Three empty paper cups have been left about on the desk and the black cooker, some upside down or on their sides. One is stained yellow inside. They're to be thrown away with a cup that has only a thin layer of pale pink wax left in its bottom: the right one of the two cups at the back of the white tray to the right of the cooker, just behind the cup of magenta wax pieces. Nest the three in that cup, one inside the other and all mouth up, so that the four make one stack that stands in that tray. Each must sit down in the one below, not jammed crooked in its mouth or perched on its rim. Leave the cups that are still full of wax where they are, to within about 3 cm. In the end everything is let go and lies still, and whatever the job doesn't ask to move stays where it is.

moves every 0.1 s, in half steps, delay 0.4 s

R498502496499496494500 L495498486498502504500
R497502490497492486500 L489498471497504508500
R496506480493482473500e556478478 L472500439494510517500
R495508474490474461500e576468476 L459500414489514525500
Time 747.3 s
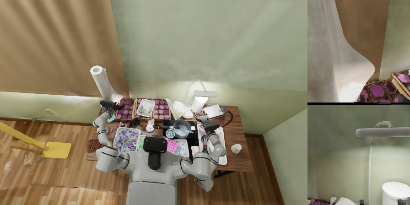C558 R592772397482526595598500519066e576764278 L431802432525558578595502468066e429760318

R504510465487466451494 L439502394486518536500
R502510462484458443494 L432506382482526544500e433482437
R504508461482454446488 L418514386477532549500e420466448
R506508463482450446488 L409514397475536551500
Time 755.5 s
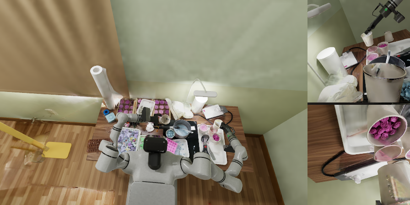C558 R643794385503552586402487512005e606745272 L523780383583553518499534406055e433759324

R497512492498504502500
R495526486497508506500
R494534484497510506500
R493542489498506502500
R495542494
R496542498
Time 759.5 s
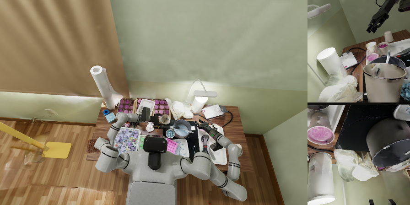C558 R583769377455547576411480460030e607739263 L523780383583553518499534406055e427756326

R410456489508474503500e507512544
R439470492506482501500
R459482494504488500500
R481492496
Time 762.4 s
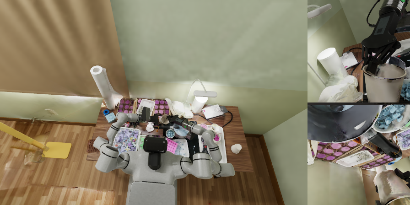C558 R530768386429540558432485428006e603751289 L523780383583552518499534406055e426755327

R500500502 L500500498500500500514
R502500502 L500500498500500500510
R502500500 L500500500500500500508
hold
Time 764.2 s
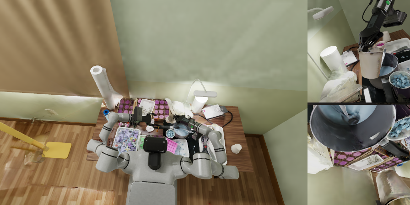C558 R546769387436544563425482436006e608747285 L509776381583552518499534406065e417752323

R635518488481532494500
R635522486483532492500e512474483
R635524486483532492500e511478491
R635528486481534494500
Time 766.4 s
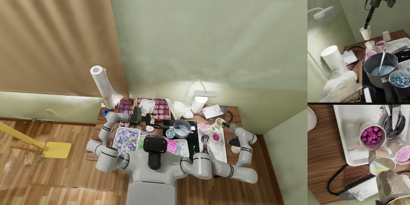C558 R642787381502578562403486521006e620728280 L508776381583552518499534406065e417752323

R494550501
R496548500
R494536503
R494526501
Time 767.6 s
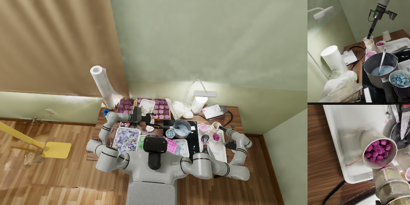C558 R642806382497578563404480521006e616737284 L508776381583552518499534406065e417752323

hold
hold
hold
hold
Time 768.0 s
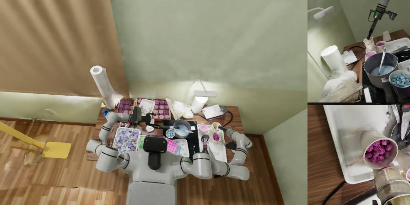C558 R642806382497578563405479521018e616737285 L508776381583552518499534406065e417752323

R500492498
R500484496
R509468487500502498500
R518460476498504498500
R537462454491510495540
R552464438485514493540
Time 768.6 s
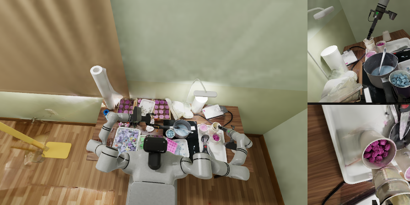C558 R642805382496577563405478521019e616736284 L508776381583552518499534406065e417752323

R576474422481520492533
R591482412479526490514
R595492406477530490505
R597494406477530490500
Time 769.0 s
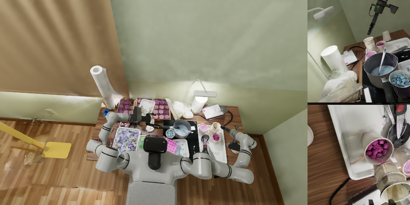C558 R646798375500580560406480527041e618731280 L508776381583552518499534406065e417752323

R584500417479526492500
R571502428483522492500
R547502451489516495500
R533502466492510497500
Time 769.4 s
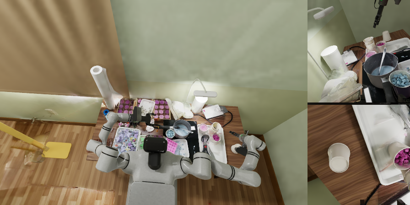C558 R664795358515587547412490547064e621723276 L508776381583552518499534406065e417752323

R516502482496504498500
R506498495
hold
hold
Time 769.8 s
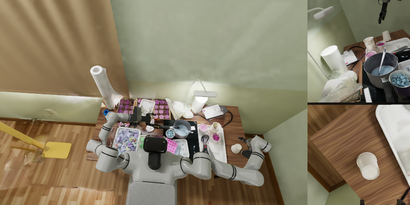C558 R676795346525591535420499559064e622719275 L508776381583552518499534406065e417752323

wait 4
R500512500
R500524500
R498552498498500498500
R496572500
R494582501
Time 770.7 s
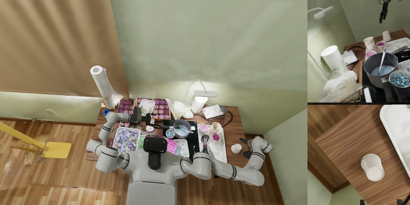C558 R678795344526591534420500560064e622719276 L508776381583552518499534406065e417752323

R496582500500502500500
R496570502
R494560501
R496546502
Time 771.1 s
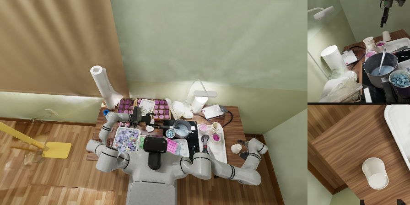C558 R678806344527591533420502560064e621724277 L508776381583552518499534406065e417752323

R496542502
R498528502500500500494
R496520500500500500494
R498510500500500500488
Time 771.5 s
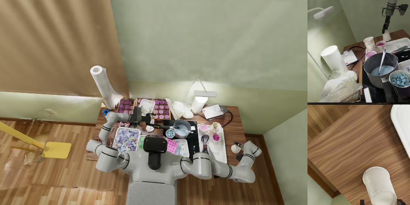C558 R678819344527590533421502561064e618731280 L508776381583552518499534406065e417752323

R498506500498500500488
R500502500498500500488
R498502500500500500488
R498502498500500500494
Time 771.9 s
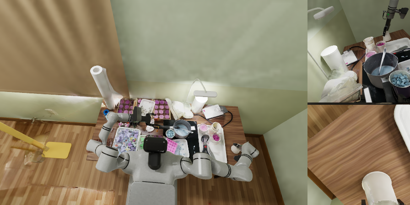C558 R678824344528590533421502561059e617734282 L508776381583552518499534406065e417752323

R500504498500500500494
R500504498500500500494
R498502498500500500504
hold
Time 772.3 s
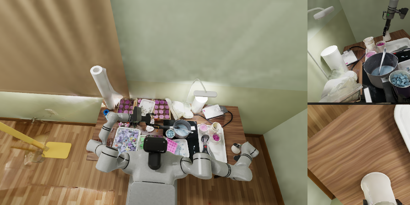C558 R678824344528590533420502560053e617734282 L508776381583552518499534406065e417752323

hold
hold
hold
R498492498 L498496502504504500500
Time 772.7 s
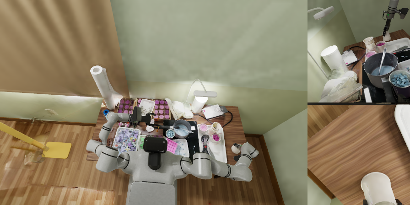C558 R678824344528590533420502560053e617734282 L508776381583552518499534406065e417752323

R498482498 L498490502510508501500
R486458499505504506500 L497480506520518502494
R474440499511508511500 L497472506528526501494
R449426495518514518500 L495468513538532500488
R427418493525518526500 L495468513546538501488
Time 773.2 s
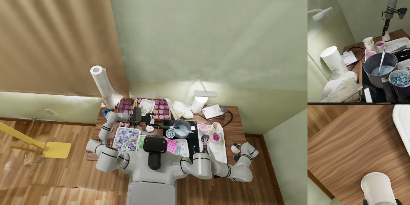C558 R677823344528590533420502560053e617733280 L508775382583552518497536407065e417752323

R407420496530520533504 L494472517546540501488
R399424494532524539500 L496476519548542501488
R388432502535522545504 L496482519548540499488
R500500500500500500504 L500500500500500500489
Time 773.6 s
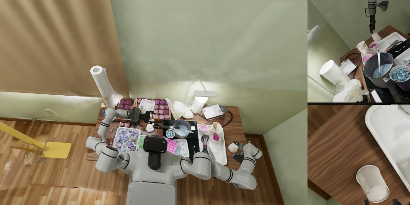C558 R670812345522589540425490565048e617730273 L507771383586550514481555419056e416749327

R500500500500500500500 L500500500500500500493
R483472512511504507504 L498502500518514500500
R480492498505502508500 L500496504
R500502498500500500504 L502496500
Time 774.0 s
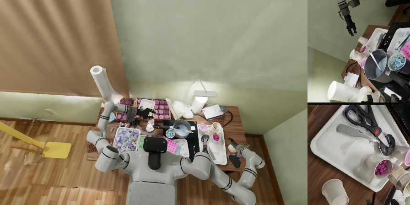C558 R651797346507582557442457569040e610728256 L506766387588547506462578450037e417744335

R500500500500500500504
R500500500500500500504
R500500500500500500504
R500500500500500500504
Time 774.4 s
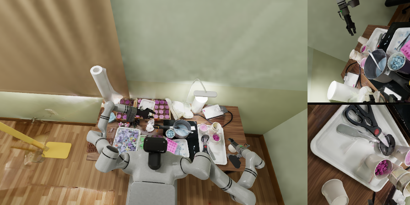C558 R650795347507581559443455569034e610728256 L505767387588547505461579454032e417743335

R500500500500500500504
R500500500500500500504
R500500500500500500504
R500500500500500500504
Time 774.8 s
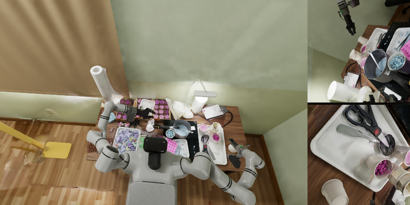C558 R650795347507581559443454569026e610728256 L505767387588547505460579454032e417743336

R500500500500500500504
R500500500500500500504
R500500500500500500504
R500500500500500500504
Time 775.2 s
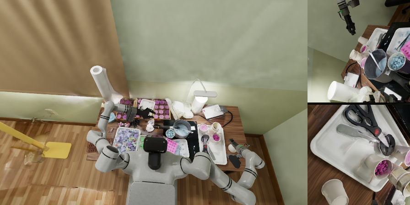C558 R650795347507581559443454569017e610728256 L505766387588547505460580454032e417743336

R500500500500500500504
R500500500500500500504
R500500500500500500504
R500500500500500500504
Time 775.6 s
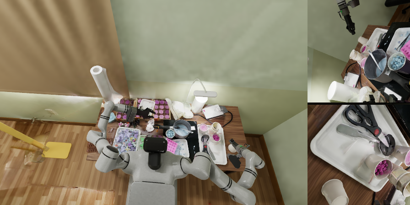C558 R650795347507581559443454569009e610728256 L505766387588547505460580454032e418743336

R500500500500500500504
R500500500500500500504
hold
R512506499495498492540
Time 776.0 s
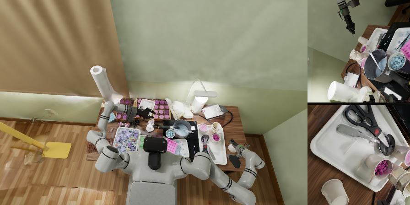C558 R650795347507581559443454569001e610728256 L505766387588547505460580454032e418743336

R524512496492494485540
R548524493487486469540
R567536489482482458535
R573544488479482456523
R573550490479482456510
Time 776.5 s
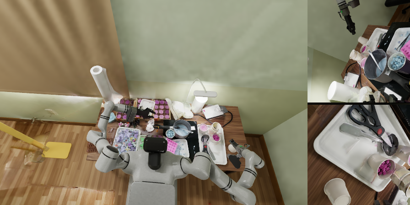C558 R651796346509582557441458569020e611728257 L505766387588547505460580454032e418743336

R552558501487486469500
R533564509494492483500
R517562512497498492500
R507556513
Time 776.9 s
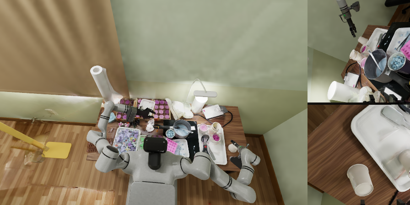C558 R665804343527584548425487564063e612730260 L505766387588547505460580454032e418743336

R503544514
R501540510
R501528508502500502494
R499518508502500502494
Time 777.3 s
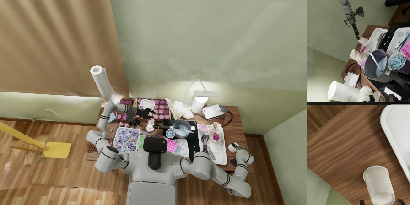C558 R671816343535582545421500561064e611736264 L505766387588547505460580454032e418743336

R501508506500500500488
R498504504500498500488
R500500500500500500488
R500500500500500500488
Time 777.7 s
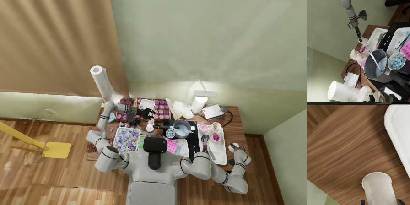C558 R672824345535582545421500561062e610739268 L505766387588547505460580454032e418743336

R500502500500500500494
R500502500500500500494
R500490500500500500494 L500496500506504499500
R498480500500500502504 L500492500512508501500
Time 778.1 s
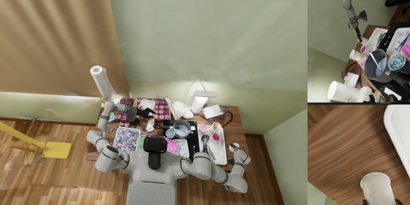C558 R672825346535582545421500561054e610740269 L505766387588547505460580454032e418743336

R490456501507504505500 L498486502524516502500
R478436500511506509500 L496480504536524502500
R458418500520510518500 L495480511546530501500
R440408502529514525500 L493480515555534502500
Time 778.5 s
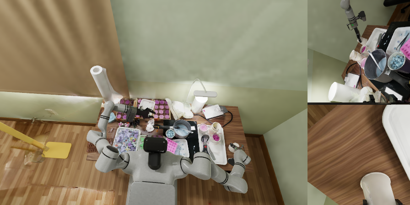C558 R672824346534582546421499561054e610739268 L505766387588547505460581458032e418743336

R420408504536516535500 L493486515546528501500
R408414505539518542500 L496490517540524500500
R398424509539516550500 L497496512528516499500
R393430513542514552500 L499496510518510500500
